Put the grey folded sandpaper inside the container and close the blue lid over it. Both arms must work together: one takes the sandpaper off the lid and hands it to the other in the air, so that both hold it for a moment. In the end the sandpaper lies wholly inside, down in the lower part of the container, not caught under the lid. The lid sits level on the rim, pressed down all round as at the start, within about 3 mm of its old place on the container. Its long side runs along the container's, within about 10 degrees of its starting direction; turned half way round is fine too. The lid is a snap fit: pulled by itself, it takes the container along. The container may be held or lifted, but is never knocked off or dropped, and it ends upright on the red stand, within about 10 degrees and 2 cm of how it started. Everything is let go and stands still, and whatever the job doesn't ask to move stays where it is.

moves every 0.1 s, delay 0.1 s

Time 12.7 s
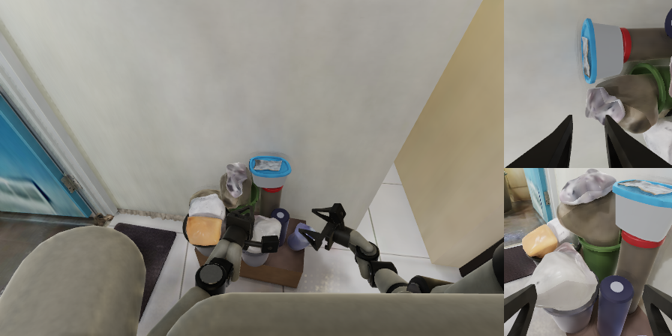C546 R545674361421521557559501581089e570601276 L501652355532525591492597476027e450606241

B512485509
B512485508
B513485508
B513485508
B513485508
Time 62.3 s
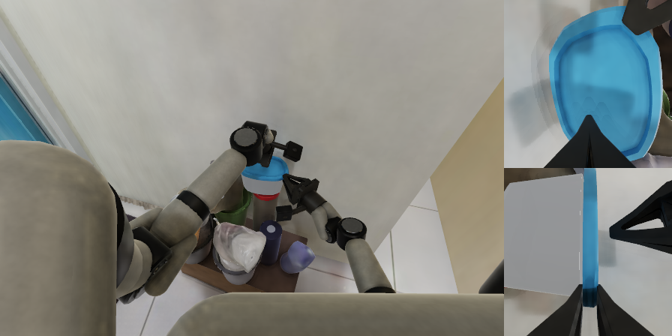C546 R525638373443501582500400501011e559610256 L509632384510593536472538412000e458589286

R498499501 L502501499
R498499501 L502501499
R498499501 L501501499
hold
hold
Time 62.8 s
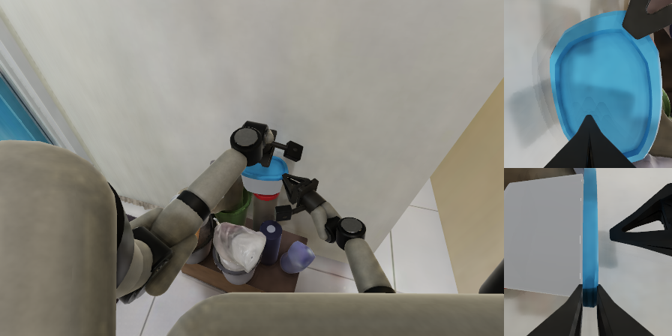C546 R524638373443501582499400501011e559610256 L510631384511592536472538412000e458589286

hold
hold
R499499500501500500524
R499499500501500500524
R500499500500500500521
R500502499499500499505
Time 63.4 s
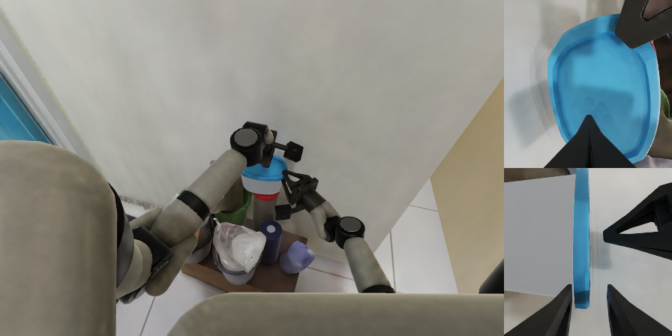C546 R524636374443499582500400499032e559610257 L510632383511593536472538412000e458589286

R500503499
R500503498
R500503499
R500503499 L500503500
R500502499 L500506500
R501502497 L500507500
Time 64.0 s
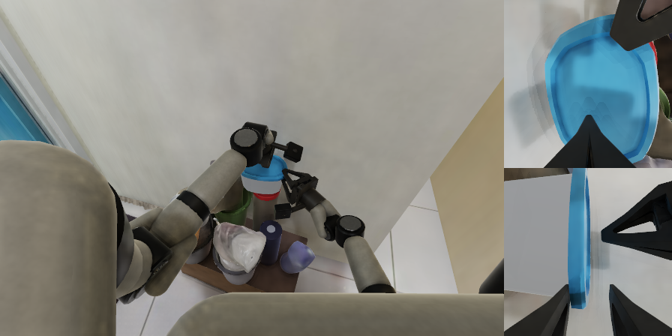C546 R524636374443499582500400499032e559610257 L510632384511593536472538412000e458589286

R502502496 L502507499
R503502496 L502507499
R503502496 L502507499
R504498496 L503507499
R504494499 L503505500
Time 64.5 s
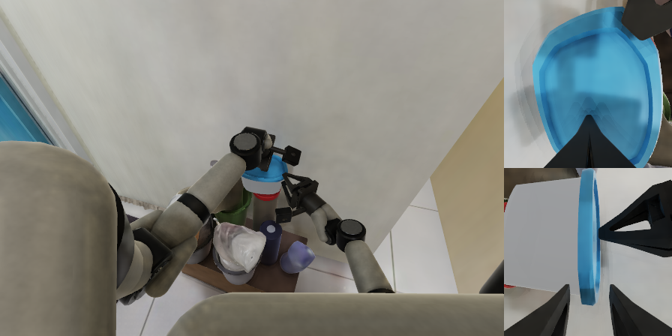C546 R524639371443502582498400501033e560610255 L509636384510593536472538412000e458590286

R504492500 L502506499
R504492499 L502506499
R504492499 L502506498
R504493499 L501508497
R505493499 L501510496
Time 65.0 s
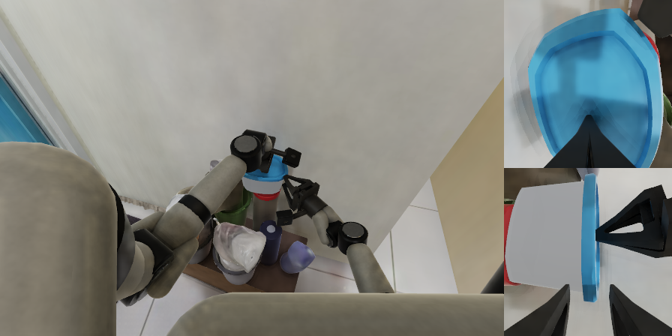C546 R525639370442502582498400501033e560610253 L509637384511592537472539412000e459590286

R505493499 L500511495
R505493499 L500513494
R506493499 L500515493
R506492500 L499515492
R506493499 L499517490
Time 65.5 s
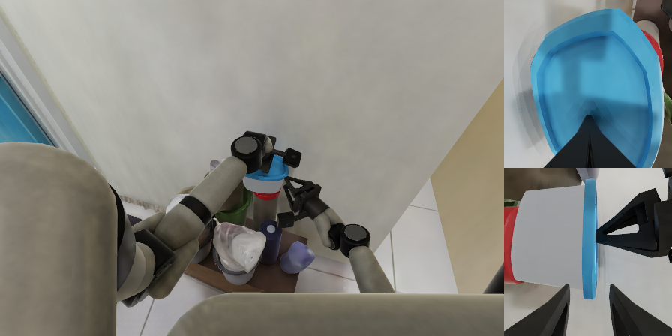C546 R526639369442502582498400501033e561611252 L510639384512592539472540413000e459590286

R505493498 L499516491
R505493499 L499516491
R505493500 L499519490497500501500
R506492499 L498522488497500501500
R506492500 L498522488496501501500
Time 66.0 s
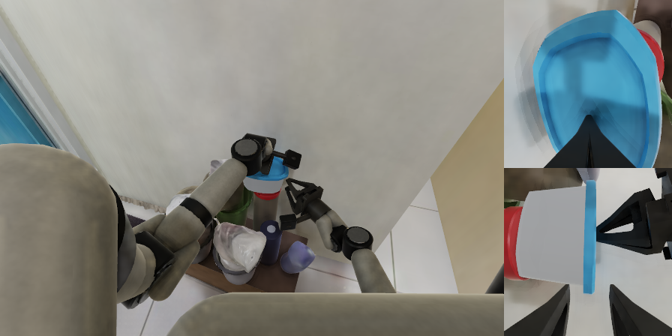C546 R527639367442502582498400501033e561611250 L510639385512590541472543414000e459591285

R500500500500500500500 L500500500500500500500
R500500500 L500500500
R501497501 L499501499
R502496501 L499502498
R501495502 L499496498
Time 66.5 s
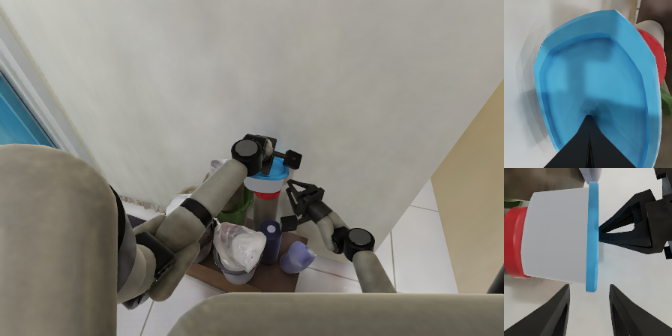C546 R527639366443503582498400502033e561611249 L510639385512590541472543414000e459591285

R501495502 L499491498
R502495502 L499488499
R502495502 L499489500
R501495502 L499491500
R500495502 L499491501
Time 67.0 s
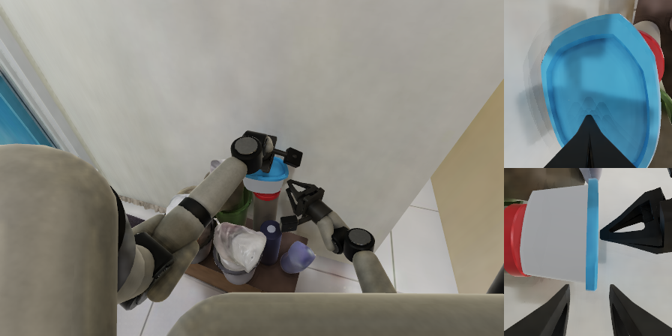C546 R527640366443503582498400502033e561611249 L510636384512591540472542414000e458591285

R500497501 L499490501
L500489501
L499492501
L500495501
L500497500
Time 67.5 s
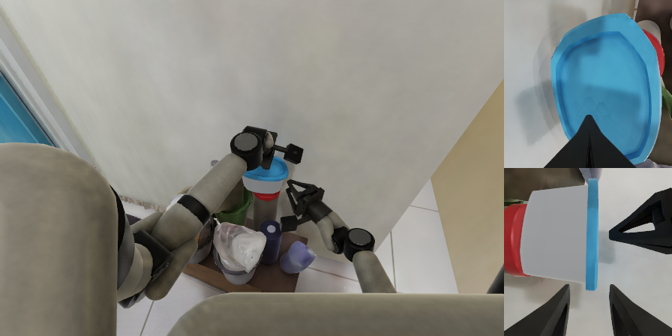C546 R527640366442503582498400502033e561611249 L510633384512591540472542414000e458590285

L500498500
L499498500
L499498501
L500498501
L500498501
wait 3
R505499494500500500527 L496487493503501499540
R509499488500500500527 L492475485505502498540
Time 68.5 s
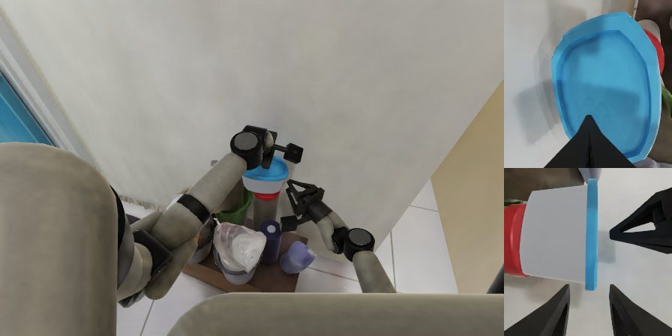C546 R527638366442502582498400501043e561611249 L510630384513590541472543414008e456590284

R512501485500501500517 L490474482505502498540
R507508486 L491492485502501499531
R505506488 L492496487501500500518
R505501491 L494492488502501499508
R506501492 L495488490
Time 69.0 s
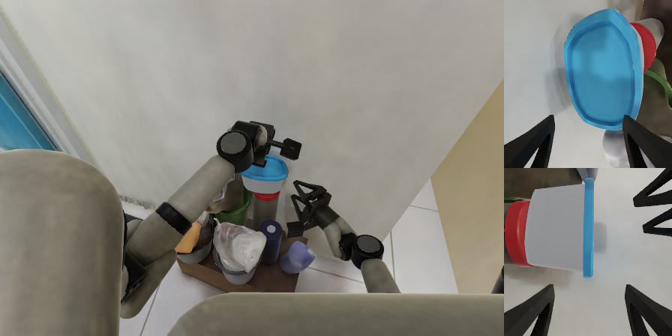C546 R531638361443501582498400500059e563612244 L507619378516586548471550419058e449591279

R505503492 L496493491501501499500
R504503492 L495497493
R503502494 L495497494501500500500
R503502495 L496497495e491497497
R503502495 L496497495501500500500e491496497
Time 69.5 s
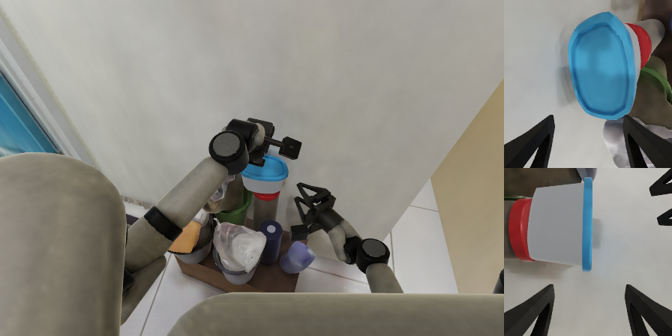C546 R533638359443501582498400501059e564612242 L506615375517585549470552420058e445591277

R503502494 L496497496
R502502494 L499494496502501499500
R502502496 L500497497
R501502497
R501502498 L500503499
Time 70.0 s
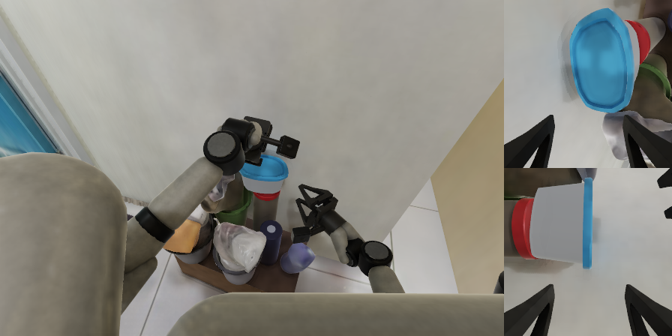C546 R534638358443501582498400501059e564612241 L505613374518584551470554421058e443590276

R500502498 L499503499
R500502498 L499502500
R500502499
hold
hold
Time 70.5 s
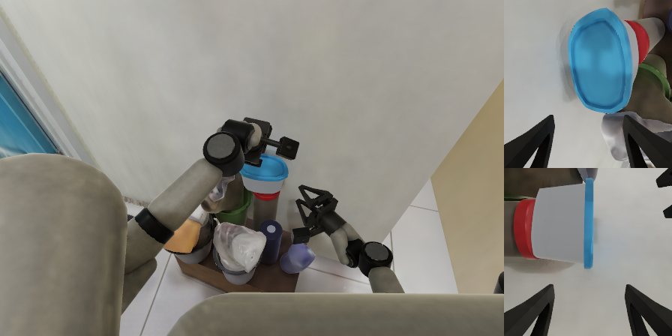C546 R534639358443502582498400501059e564612240 L505614373518584551470554421058e443590276

hold
hold
hold
hold
hold
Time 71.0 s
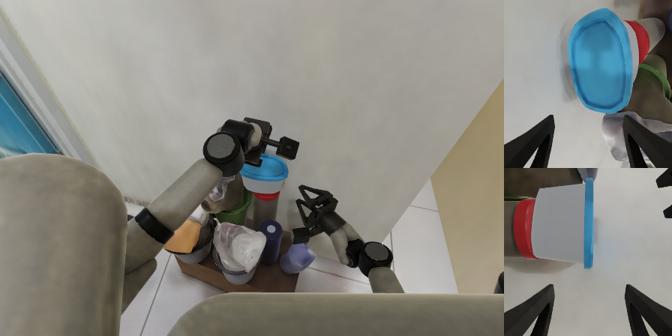C546 R534639358443502582498400501059e564612240 L505614373518584551470554421058e443590276

hold
hold
hold
hold
hold
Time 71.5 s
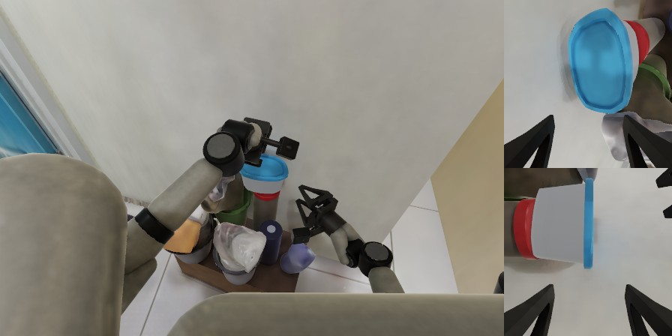C546 R534639358443502582499400501059e564612240 L505614373518584551470554421058e443590276

done
